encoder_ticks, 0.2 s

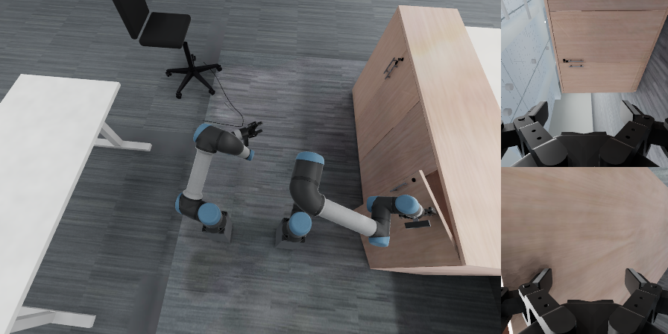R joints -282 -100 119 -150 -78 76, 75 -805 718, 7 -66 -75, -8 74 -67, 85. L joints -197 -37 104 -247 -133 90, 632 15 547, 50 -87 0, 0 0 -100, 85. Camera -269 -6 1855, 41 4 -91, 11 -99 0
-1156,911,3407,343,1159,2918,85,-199,1624,3233,-760,540,3071,85

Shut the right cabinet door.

-1133,938,3386,328,1129,2953,85,-199,1624,3233,-760,540,3071,85
